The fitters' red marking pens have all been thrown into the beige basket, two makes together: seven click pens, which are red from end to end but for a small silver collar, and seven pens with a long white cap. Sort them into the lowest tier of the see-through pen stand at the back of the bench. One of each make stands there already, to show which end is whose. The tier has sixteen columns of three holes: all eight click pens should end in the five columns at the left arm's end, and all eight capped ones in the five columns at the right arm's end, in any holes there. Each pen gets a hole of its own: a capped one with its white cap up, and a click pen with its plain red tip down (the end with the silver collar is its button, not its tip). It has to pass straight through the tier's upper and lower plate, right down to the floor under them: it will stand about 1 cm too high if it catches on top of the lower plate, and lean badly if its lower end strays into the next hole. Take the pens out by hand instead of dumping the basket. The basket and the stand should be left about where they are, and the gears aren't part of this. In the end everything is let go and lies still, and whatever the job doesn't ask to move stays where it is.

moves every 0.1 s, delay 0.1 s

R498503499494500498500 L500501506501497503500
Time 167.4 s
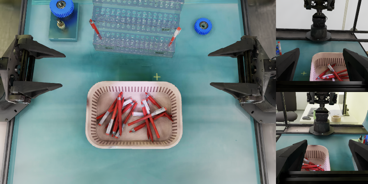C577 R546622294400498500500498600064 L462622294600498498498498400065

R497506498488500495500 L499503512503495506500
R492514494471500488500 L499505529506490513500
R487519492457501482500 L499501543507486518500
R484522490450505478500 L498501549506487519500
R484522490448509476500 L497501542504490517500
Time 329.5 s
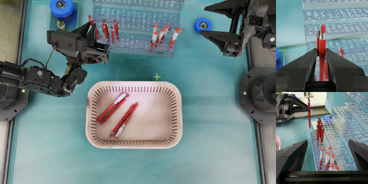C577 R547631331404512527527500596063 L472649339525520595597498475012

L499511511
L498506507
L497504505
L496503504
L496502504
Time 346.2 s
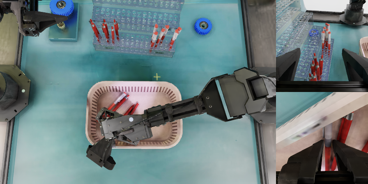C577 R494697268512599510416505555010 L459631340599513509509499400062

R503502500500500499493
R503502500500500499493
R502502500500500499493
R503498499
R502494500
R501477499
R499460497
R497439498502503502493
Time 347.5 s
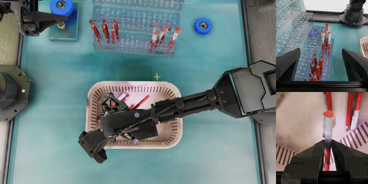C577 R499675276516596525440490579008 L459631340599513509509499400062

R528468533534543525493
R528468534535541529493
R528468536535538534493
R528468538535535537493
R528469539535531541493
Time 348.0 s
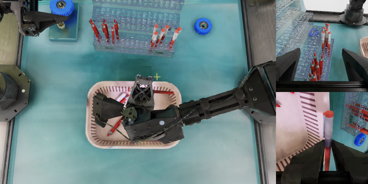C577 R512666293513578561516437576008 L459631340599513509509499400062

R528469540535527544493
R528469539534522548493
R528469540533517550493
R528470540530512552493
R528471539528507553493
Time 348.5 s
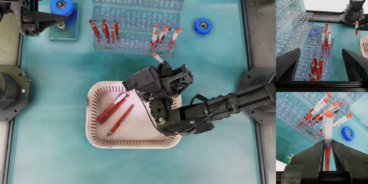C577 R526656312504544590583449522008 L459631340599513509509499400062

R523480538522503545493
R518490538517500537493
R509504531510499521493
R503512523506498509493
R498511513503498502493
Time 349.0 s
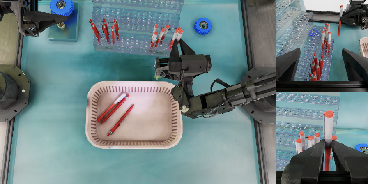C577 R535653328493519598600499507008 L459631340599513509509499400062

R497509506
R497504501
R498502500
hold
R498500499
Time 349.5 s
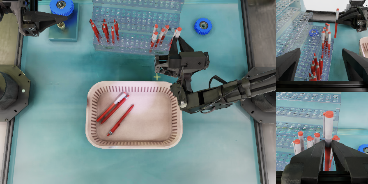C577 R534656331492518598600499508008 L459631340599513509509499400062

hold
R500501502
R501502504501500500493
R501501504
R502502505
R501504505
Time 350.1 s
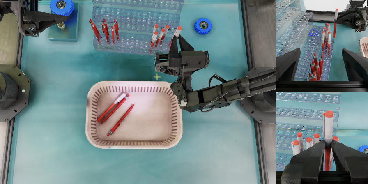C577 R535656332493517598600500508008 L459631340599513509509499400062

R501504506502500500493
R501505505
R500505504
R501506503
R500504502
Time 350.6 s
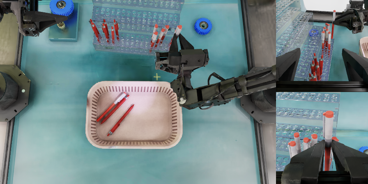C577 R535658334493516598600499507008 L459631340599513509509499400062

R500503501
hold
hold
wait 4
R500502500
R501504500
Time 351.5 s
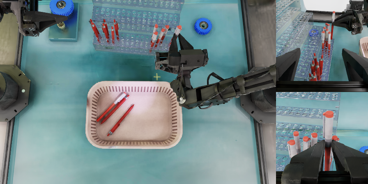C577 R535659335493516598600499508008 L459631340599513509509499400062

R500507500
R500508500
R500508500
R500508500
R500507500
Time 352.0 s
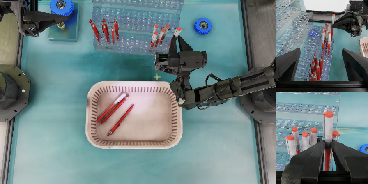C577 R535662335493516598600499508008 L459631340599513509509499400062

R500507500
R501508500
R500507499
R500507499
R500507499
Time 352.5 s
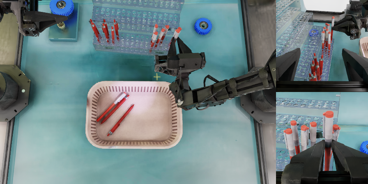C577 R536665335493516598600499507008 L459631340599513509509499400062

R500507499
R500507499
R500508499
R501507499
R500507499
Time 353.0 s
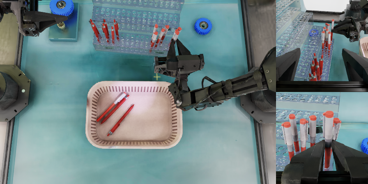C577 R536669335493516598600499507008 L459631340599513509509499400062

R499507499
R499507499
R499507500
R500507501498500500493
R500506501
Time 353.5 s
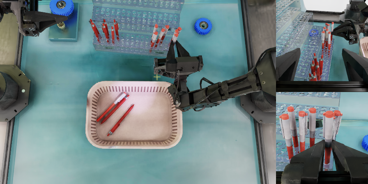C577 R535672335493516598600499508008 L459631340599513509509499400062

R500504501
R501502501
hold
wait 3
R500500500499500501514 L501502496505499501500
R500500500499500501508 L503504492509499501500
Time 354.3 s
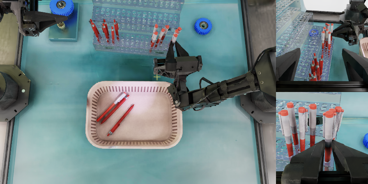C577 R535673335492517598600499508008 L459631340599513509509499400062

R501497496498500500505 L508511480519499504500
R501495493497500500500 L512517471526499506500
R501488483491500500500 L514521465528500508500
R500482474487498500500 L514521465527502510500
R499479476482492501500 L513522467525503512500
